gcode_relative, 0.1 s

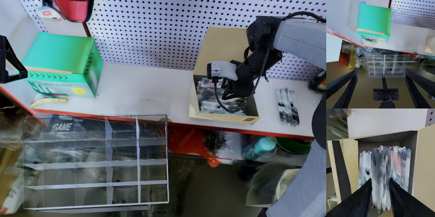R 397 -226 75, 10 26 -96, 99 -12 7, 39. L 279 275 312, 45 0 -89, 1 -100 1, 98. Camera 56 -3 550, 51 -4 -86, -5 -100 2

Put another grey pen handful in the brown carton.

T1 G91 G1 X-2.0 Y2.5 Z-0.3 A0.0 B0.0 C0.0 S31.8
